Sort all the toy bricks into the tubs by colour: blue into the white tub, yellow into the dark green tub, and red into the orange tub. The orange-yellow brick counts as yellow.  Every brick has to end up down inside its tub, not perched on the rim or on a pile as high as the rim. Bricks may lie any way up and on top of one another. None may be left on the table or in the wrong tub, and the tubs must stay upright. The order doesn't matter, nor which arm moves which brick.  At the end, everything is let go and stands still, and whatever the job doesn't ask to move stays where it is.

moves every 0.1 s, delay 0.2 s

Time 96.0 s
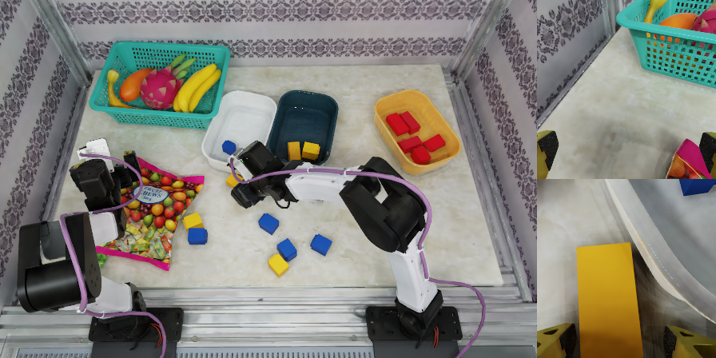C560 R481735379458582538567500574054 L396712389469535589595504532093

hold
R500499500500499499460
R500499501500499499460
R500500500500499499465
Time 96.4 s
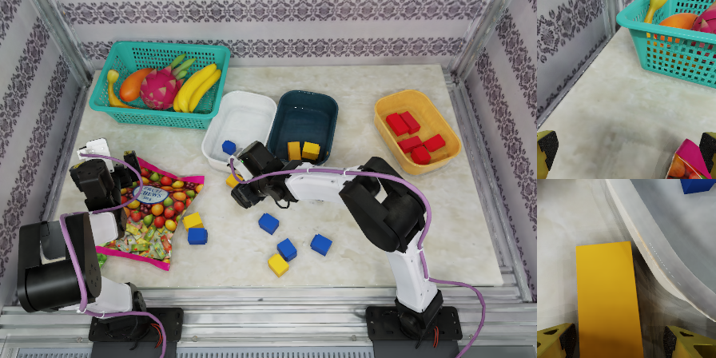C560 R481735379458583538567500574045 L396712389469535589595504532093

R502503498499499499467
R503503498499499498467
R503503498499499499467
R502503497
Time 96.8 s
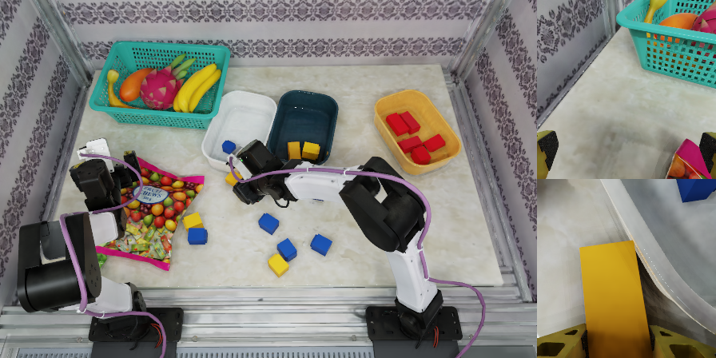C560 R480734380457582538567500574033 L396712389469535589595504532093

R502503497
R502503497
R502503497
R502503497
R502503497
R502502497
R502502498
R502502498
R502502498
R501501498
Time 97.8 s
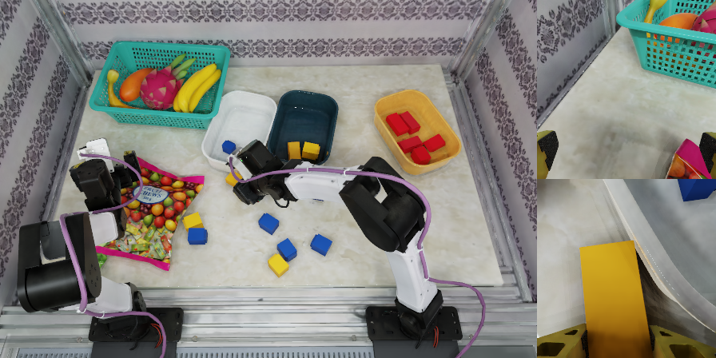C560 R480734380458582538567500575033 L396712389469535589595504532093

R501501499
R501501499
hold
hold
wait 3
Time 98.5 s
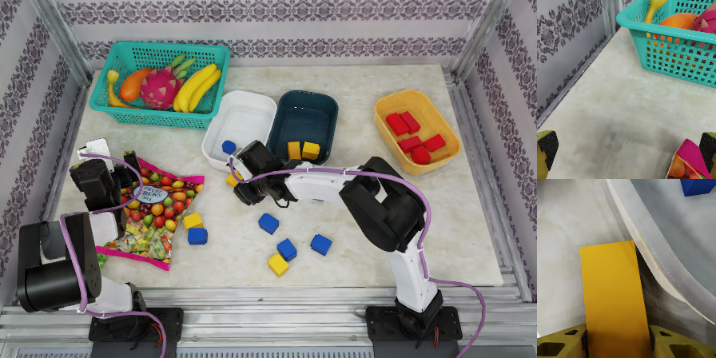C560 R481735379458583538567500575033 L396712389469535589595504532093

R501487494
R501475488501500500490
R508467479501499499490
R514458471500498498490
R522447476502497497490
R529441485504496496490
R534438500506492495490
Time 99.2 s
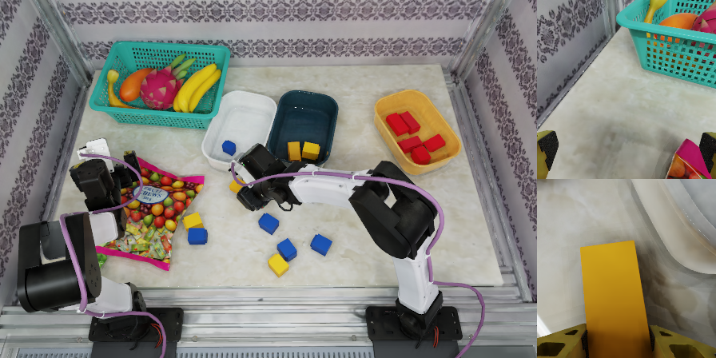C560 R484730373460585534565500576033 L396712389469535589595504532093

R536440509506488493490
R543457529505485489490
R544468544505483486490
R545472555506481485490
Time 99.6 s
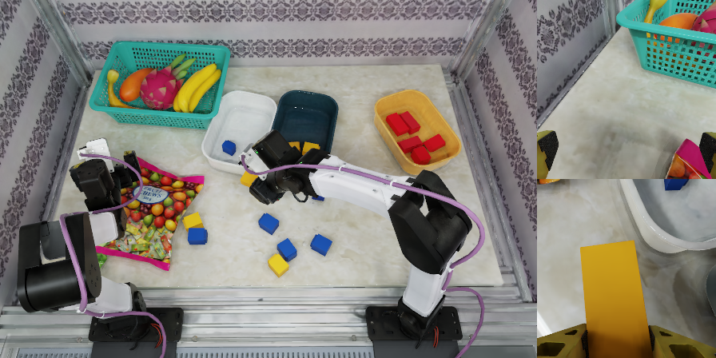C560 R494716372463586534559493580033 L396712389469535589595504532093

R544479560506480483490
R542489562505479482490
R541492563504479483490
R537496566505482485490
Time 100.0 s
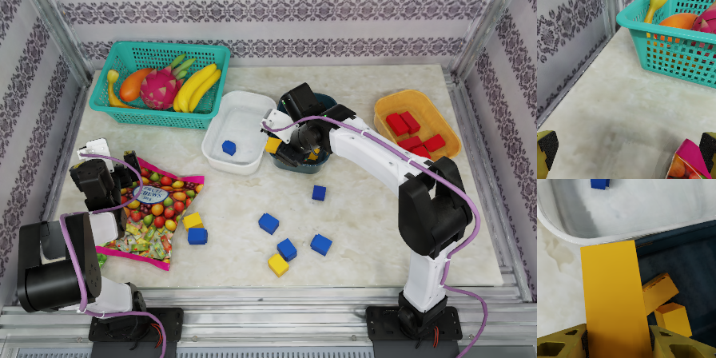C560 R509707393472589537547479586033 L396712389469535589595504532093

R534500569506484488490
R528513563505488491490
R523523557504492493490
R513530545504495496490
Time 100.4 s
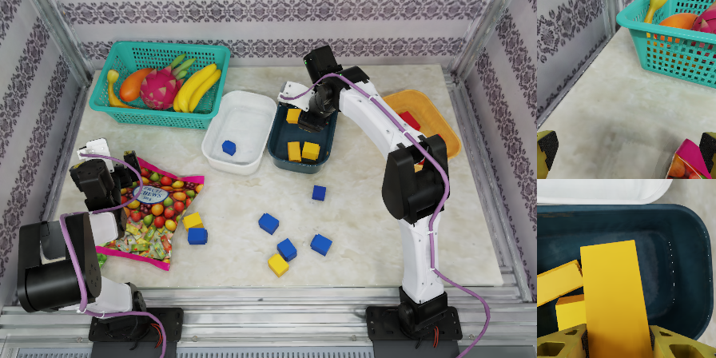C560 R522708417480590539532468589033 L396712389469535589595504532093

R504530538505496498490
R499528524503497499490
R497522519503498501490
R496510515504499501490
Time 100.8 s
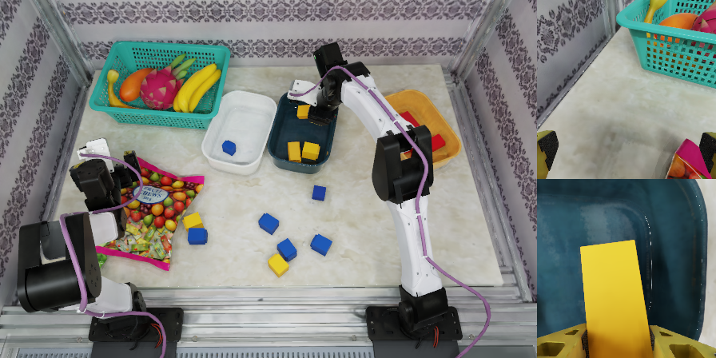C560 R529721429484592537527468591033 L396712389469535589595504532093

R497502513505500501490
R497497513505500501490
R498496512505500501490
R498497511504500501523
